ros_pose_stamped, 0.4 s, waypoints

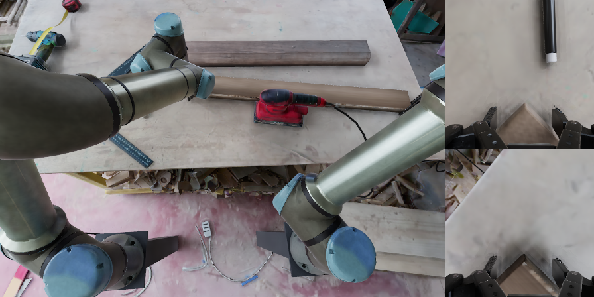R 480 -795 13, 0 0 -100, -60 80 0, 70. L 601 103 15, 1 0 -100, 79 61 1, 69. Camera 70 -2 758, 35 -4 -94, -6 -100 2
right_pose: {position: {x: 0.4796, y: -0.7947, z: 0.0130}, orientation: {x: 0.319, y: -0.948, z: 0.002, w: 0.001}}
right_gripper: {position: 0.0696}
left_pose: {position: {x: 0.6013, y: 0.1030, z: 0.0150}, orientation: {x: 0.441, y: 0.897, z: 0.001, w: 0.004}}
left_gripper: {position: 0.0692}

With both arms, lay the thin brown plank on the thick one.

right_pose: {position: {x: 0.4825, y: -0.7931, z: 0.0111}, orientation: {x: 0.320, y: -0.948, z: 0.001, w: 0.001}}
left_pose: {position: {x: 0.6031, y: 0.1011, z: 0.0121}, orientation: {x: 0.442, y: 0.897, z: 0.002, w: 0.002}}
left_gripper: {position: 0.0696}
